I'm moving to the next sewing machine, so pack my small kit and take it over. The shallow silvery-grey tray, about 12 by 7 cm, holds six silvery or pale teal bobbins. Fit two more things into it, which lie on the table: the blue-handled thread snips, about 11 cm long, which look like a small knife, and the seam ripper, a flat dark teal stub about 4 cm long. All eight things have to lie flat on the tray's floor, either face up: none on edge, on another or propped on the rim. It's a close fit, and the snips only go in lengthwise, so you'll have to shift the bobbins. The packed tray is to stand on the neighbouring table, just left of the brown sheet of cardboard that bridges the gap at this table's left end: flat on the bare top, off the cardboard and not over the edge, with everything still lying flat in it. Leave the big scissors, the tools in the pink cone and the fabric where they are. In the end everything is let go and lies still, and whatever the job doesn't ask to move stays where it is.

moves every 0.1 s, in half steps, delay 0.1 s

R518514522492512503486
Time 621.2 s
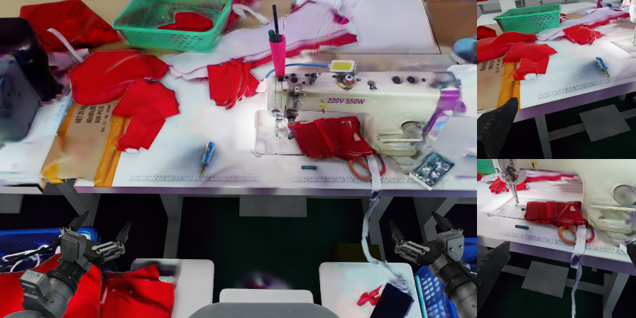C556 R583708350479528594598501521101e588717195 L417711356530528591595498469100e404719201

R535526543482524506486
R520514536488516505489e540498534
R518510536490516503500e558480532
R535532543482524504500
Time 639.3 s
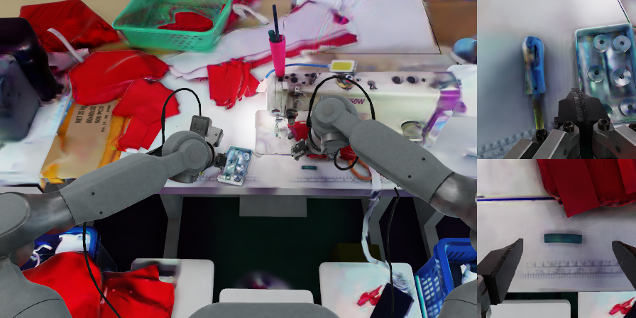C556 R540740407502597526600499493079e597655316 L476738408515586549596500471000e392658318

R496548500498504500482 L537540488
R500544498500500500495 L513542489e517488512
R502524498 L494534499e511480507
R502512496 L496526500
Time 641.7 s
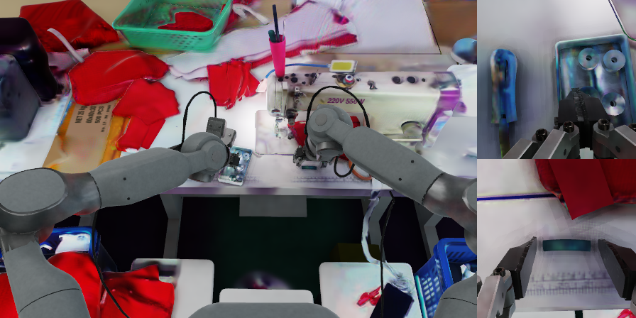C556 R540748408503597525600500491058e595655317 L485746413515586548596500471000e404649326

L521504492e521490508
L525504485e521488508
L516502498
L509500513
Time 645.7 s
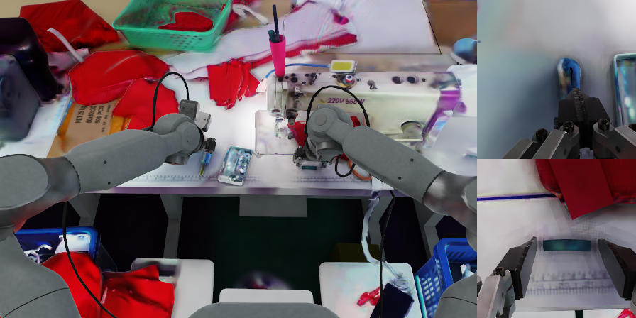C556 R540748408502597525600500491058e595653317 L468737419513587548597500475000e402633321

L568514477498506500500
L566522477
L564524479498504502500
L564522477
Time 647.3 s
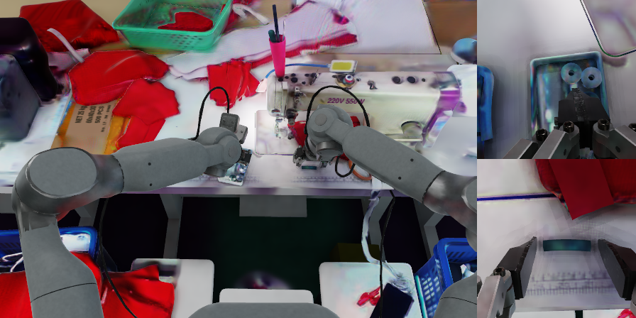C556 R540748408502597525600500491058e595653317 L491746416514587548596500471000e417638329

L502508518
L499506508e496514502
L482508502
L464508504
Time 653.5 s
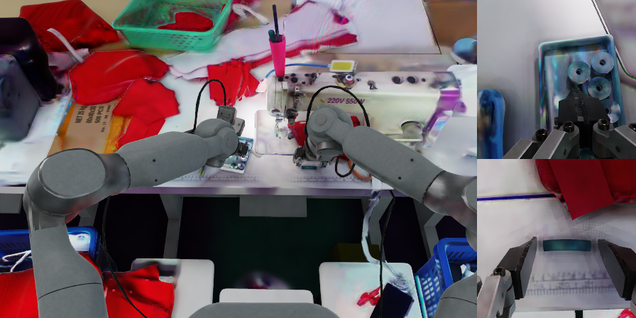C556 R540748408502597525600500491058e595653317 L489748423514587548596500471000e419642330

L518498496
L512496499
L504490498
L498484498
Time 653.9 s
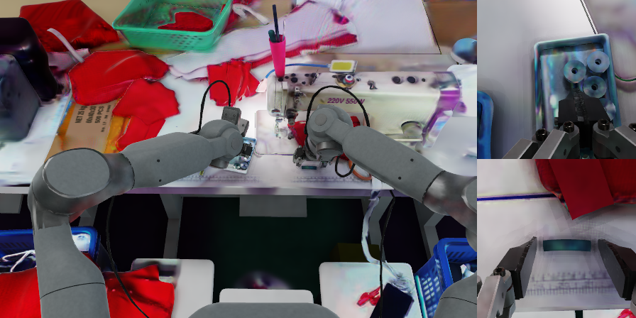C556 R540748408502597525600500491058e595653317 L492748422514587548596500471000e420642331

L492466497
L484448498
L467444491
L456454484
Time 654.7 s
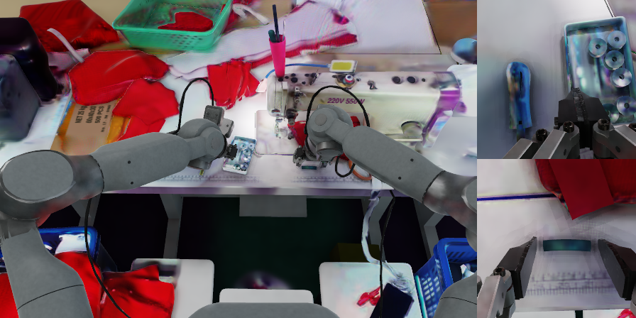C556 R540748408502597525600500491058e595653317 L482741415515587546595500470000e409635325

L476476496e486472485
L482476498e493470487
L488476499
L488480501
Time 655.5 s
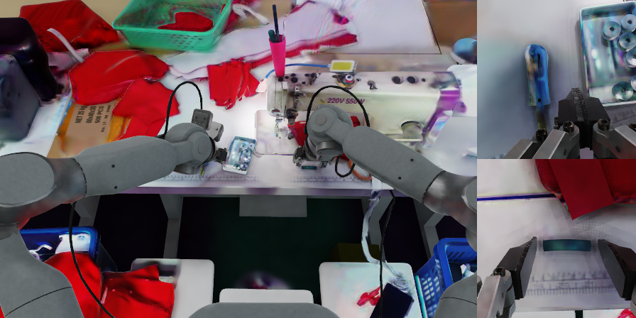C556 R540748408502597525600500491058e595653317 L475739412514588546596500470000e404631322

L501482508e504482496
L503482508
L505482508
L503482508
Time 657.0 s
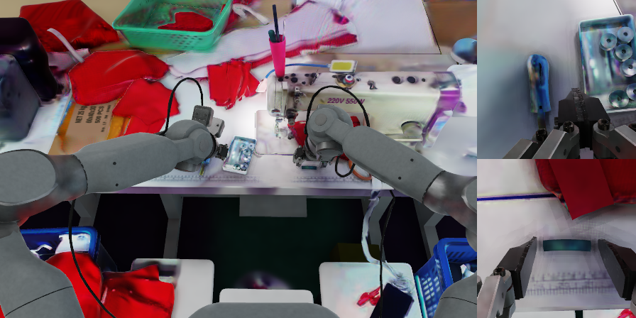C556 R540748408502597525600500491058e595653317 L478736414515586548596500470000e407629322

L542524502
L551524509
L546522501
L516526498
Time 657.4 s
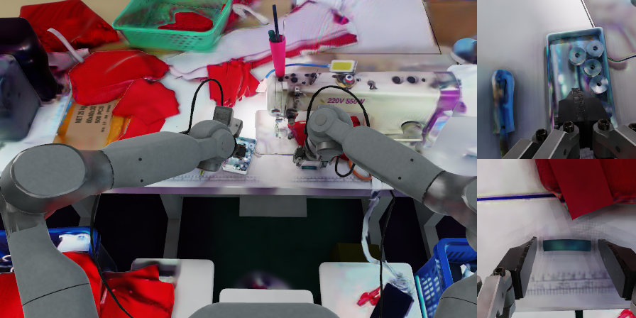C556 R540748408502597525600500491058e595653317 L489739415515586548595500470000e415632327

L494532501
L495540494
L499542492
L497530492
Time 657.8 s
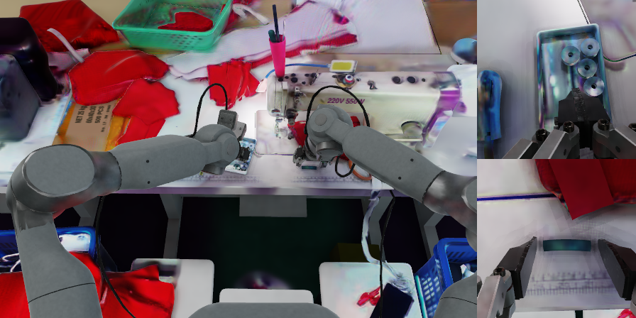C556 R540748408502597525600500491058e595653317 L490743415515586548595500470000e417634328

L497520492e492518503
L497512492e490514501
L497514488
L494512481
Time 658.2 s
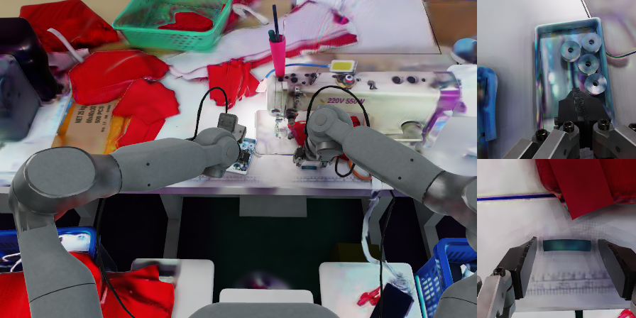C556 R540748408502597525600500491058e595653317 L490745415515586548595500470000e416636328

L491510473
L489508467
L487504467
L485502469
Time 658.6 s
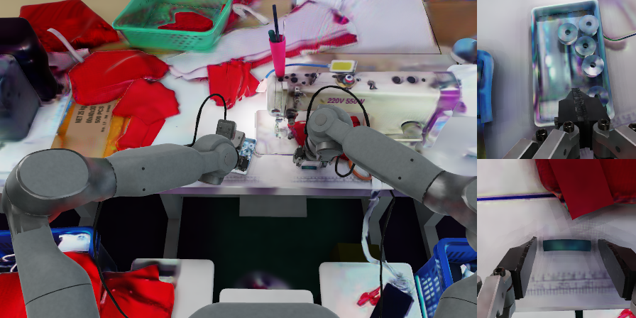C556 R540748408502597525600500491058e595653317 L489746410515587548595500470000e413636327

L485504473
L488504477
L493502487
L493502489
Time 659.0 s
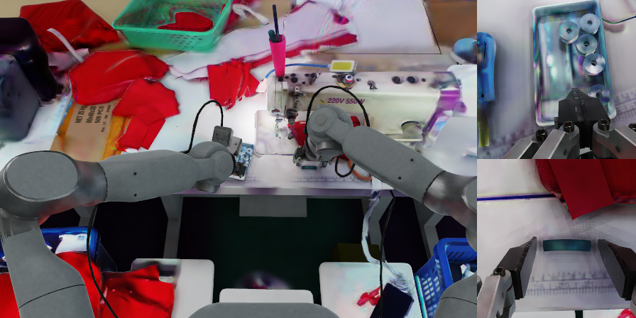C556 R540748408502597525600500491058e595653317 L487746406515587548595500470000e410635326

L491502487e483506494
L488504483e481508494
L492506481
L496510480
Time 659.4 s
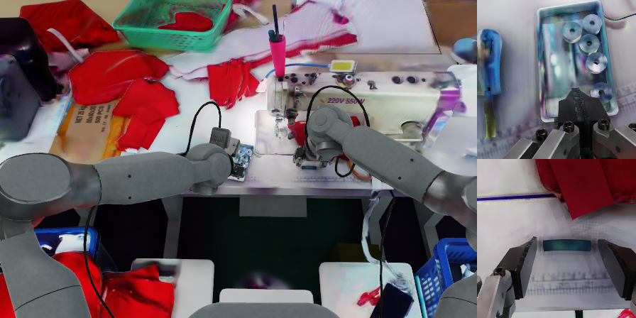C556 R540748408502597525600500491058e595653317 L486745404515586548596500470000e408635325

L497508488
L497508492
L497508494
L495508494
L497508494
L498506496
L498506496
L498506496
L498506496
L498506496
L498504498
L498504498
L498504498
L498504498
L500504498
L500504498
L498504498
L498504498
L498498498
L498490500
L496484500
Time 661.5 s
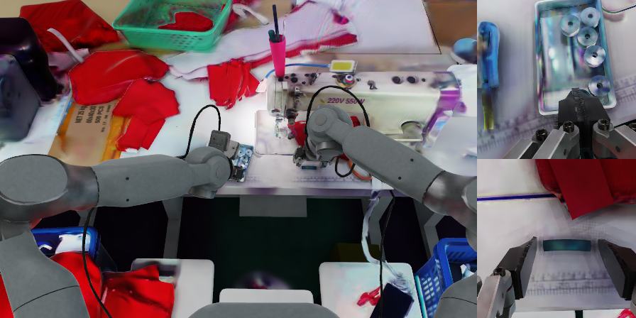C556 R540748408502597525600500491058e595653317 L485746403515587548595500470000e407635324

L496478502500502500500
L501476508
L504476516
L512480539
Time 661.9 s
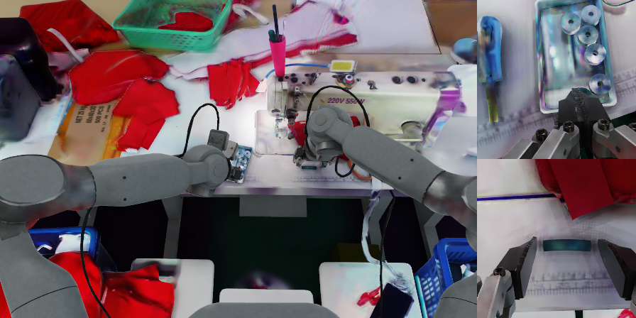C556 R540748408502597525600500491058e595653317 L484745402514588546595500469000e406635324

L518482556
L515486545
L512492537
L514492537
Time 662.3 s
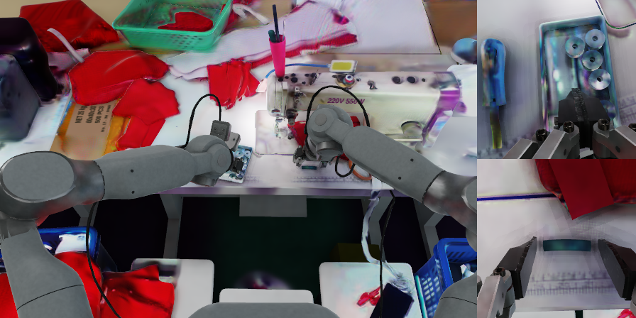C556 R540748408502597525600500491058e595653317 L486745408515587546595500469000e410635326

L514490539
L511488533
L508496521
L507500513
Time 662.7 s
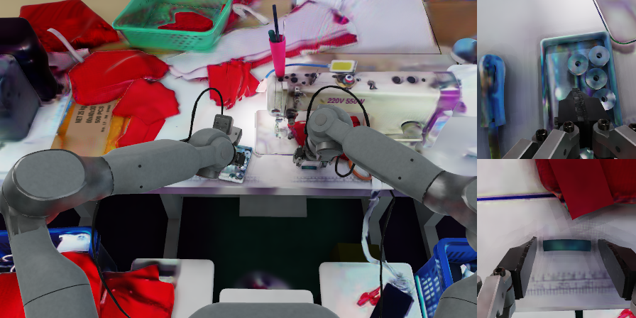C556 R540748408502597525600500491058e595653317 L487745413515587546595500470000e413637327

L507502509
L507502509
L507502509
L505502510
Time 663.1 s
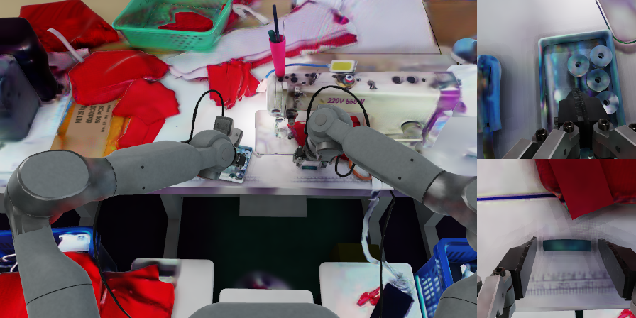C556 R540748408502597525600500491058e595653317 L487748414515587547595500470000e413638328

L505498508
L505496506
L504496504
L504496504
L504496504
L504496504
L504496504
L504498502
hold
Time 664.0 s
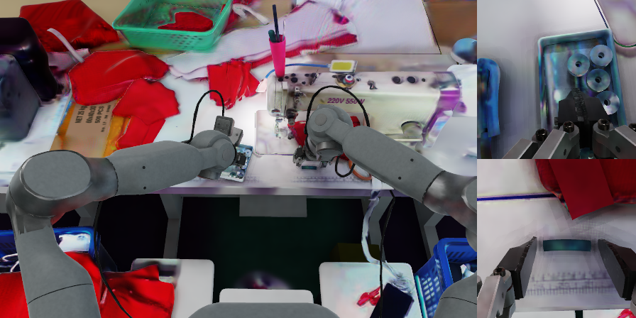C556 R540748408502597525600500491058e595653317 L488748414515587547595500470000e414639328

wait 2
L505498506
L509498509
L515498505
L520498498
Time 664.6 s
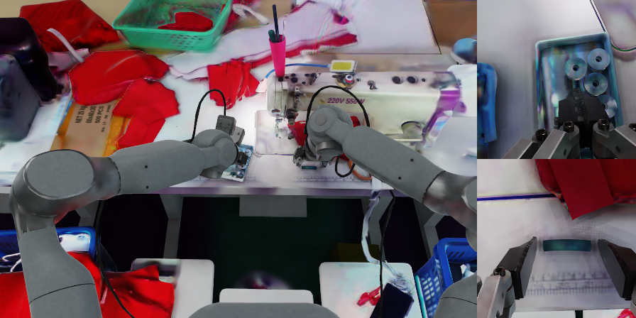C556 R540748408502597525600500491058e595653317 L489748415515587547595500469000e415639329

L514498497
L506498499
L484498506
L471498511
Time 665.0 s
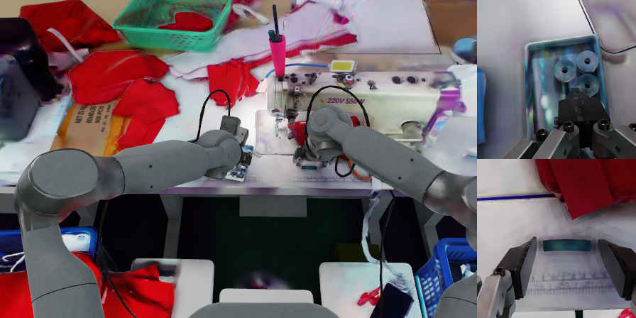C556 R540748408502597525600500491058e595653317 L491748415516587547595500469000e416639329

L461498514
L459498514
L477498529
L492498543
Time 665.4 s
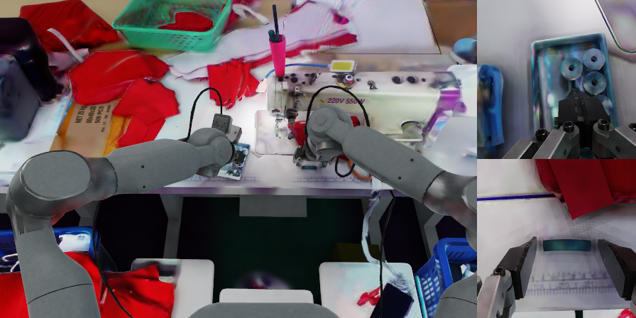C556 R540748408502597525600500491058e595653317 L487748417516587547595499469000e414640328

L507498552
L511498549
L507498533
L506498516
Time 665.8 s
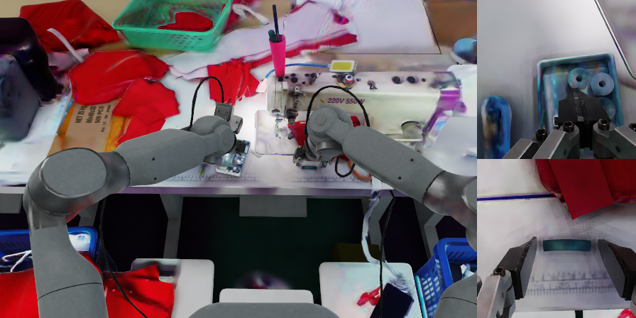C556 R540748408502597525600500491058e595653317 L488748425515587547595500469000e419641330

L518498500
L531498493
L525498493
L510498497
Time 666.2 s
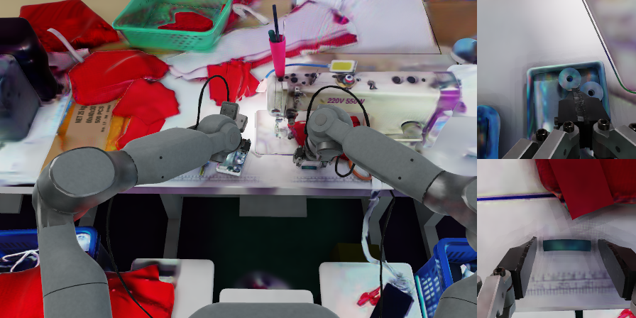C556 R540748408502597525600500491058e595653317 L492748425515587547595500469000e422642331

L498498496
L495498494
L492498483
L489498473
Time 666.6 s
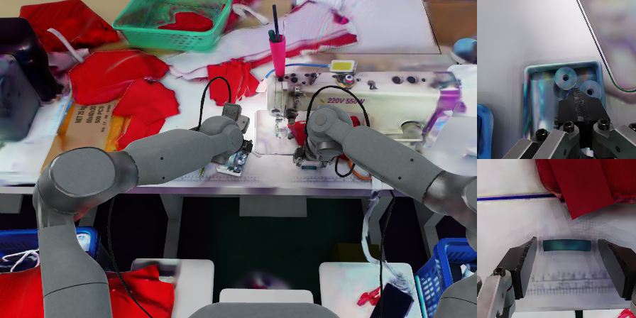C556 R540748408502597525600500491058e595653317 L492748424515587548595500469000e422642331

L489498467
L489498467
L489498467
L489498467
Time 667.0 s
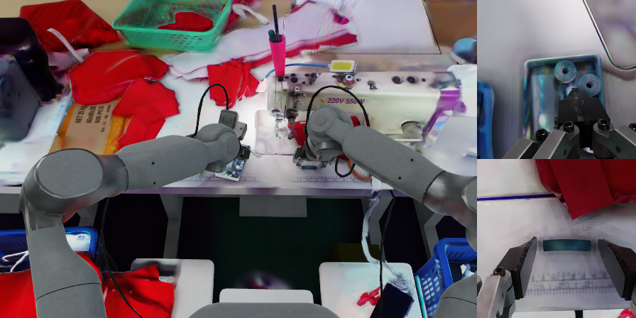C556 R540748408502597525600500491058e595653317 L490748419516587548595500470000e417640330

L491498469
L493498473
L494498477
L494498477
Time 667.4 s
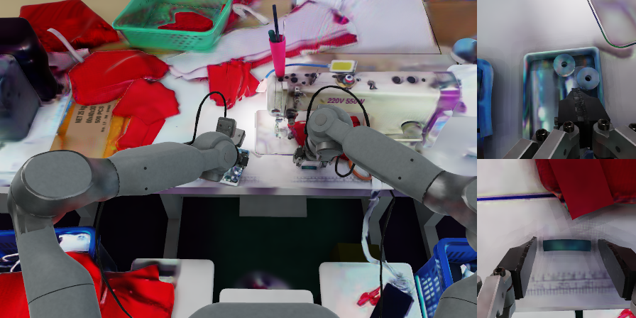C556 R540748408502597525600500491058e595653317 L489748413516587548595500469000e414639328

L494498484
L497498492
L498492504
L499486510
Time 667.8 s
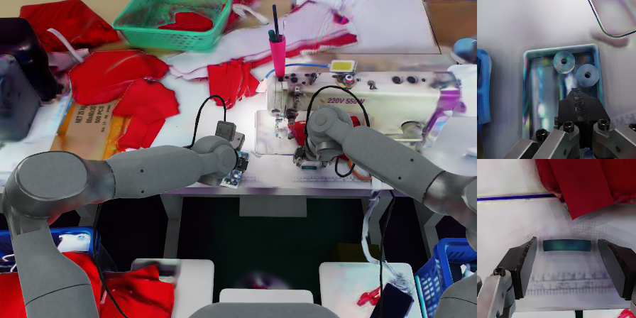C556 R540748408502597525600500491058e595653317 L489748411516587547595500469000e413638327

L486464518
L474440521
L460444520
L461466512
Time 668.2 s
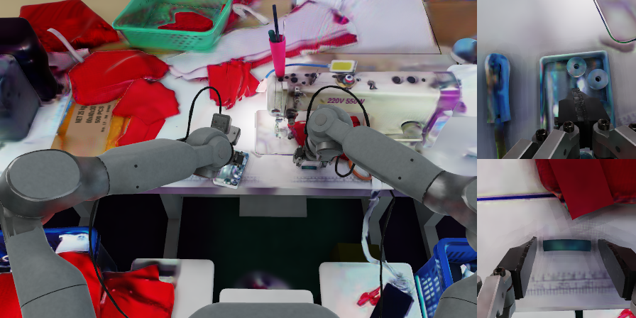C556 R540748408502597525600500491058e595653317 L485742413515587547595500469000e411636326

L464486504
L470488503
L478486504
L482486506
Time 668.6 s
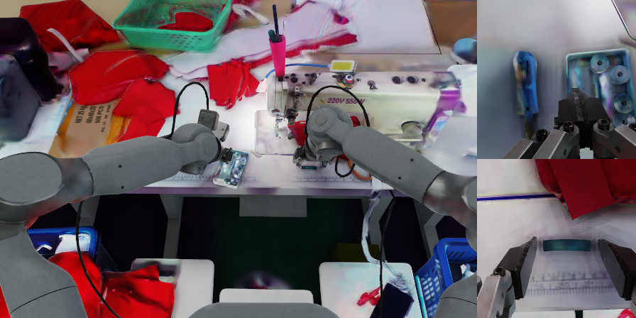C556 R540748408502597525600500491058e595653317 L479740413515587547595500470000e406634323

L484486506
L484486506
L484488506
L484488506e499480492
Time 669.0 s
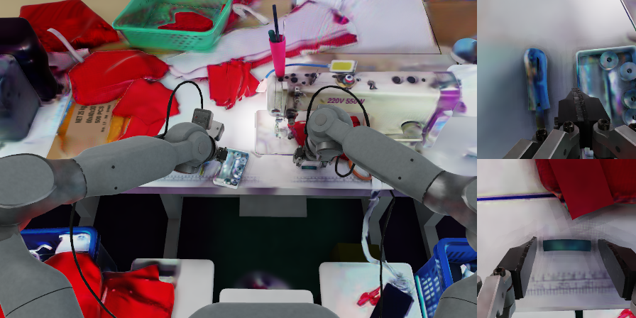C556 R540748408502597525600500491058e595653317 L476739413515587547595500469000e404633322

L488488505e504478496
L495488507
L503490506
L504492504
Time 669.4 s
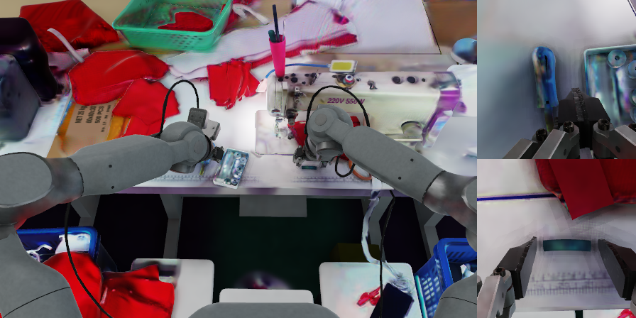C556 R540748408502597525600500491058e595653317 L473739413515587547595500470000e404631321

L502492504
L500494504
L500496502
hold
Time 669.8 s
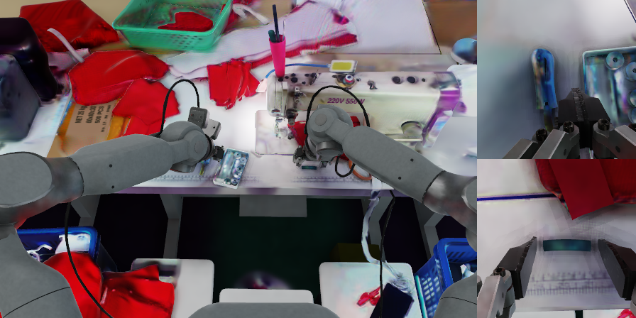C556 R540748408502597525600500491058e595653317 L474738413515587547595500469000e405631322

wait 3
L520508514
L539516526500502500500
L553526529500504498500
L549532527498504500500
L526534519
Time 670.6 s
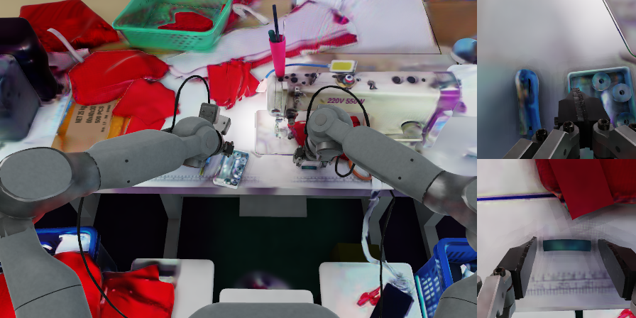C556 R540748408502597525600500491058e595653317 L481740418517586548595500468000e410633325

L511532507
L496536500
L500536496
L504528496
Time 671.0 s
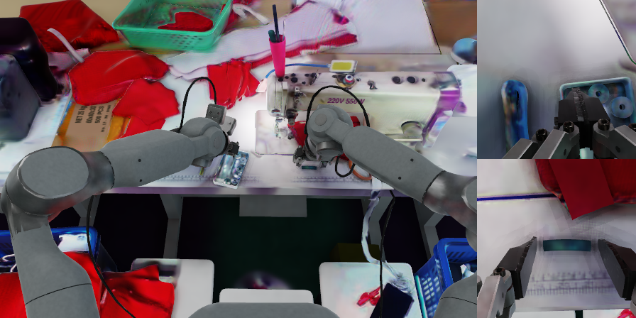C556 R540748408502597525600500491058e595653317 L484744421517586548594500467000e414636328

L506516495
L512510497
L516508496e517496504
L520508496e519498506
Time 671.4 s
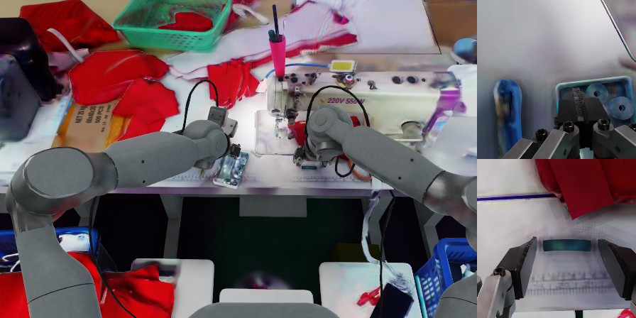C556 R540748408502597525600500491058e595653317 L485746421517586547594500467000e415637328

L516506496
L516500500
L520502496
L516504496
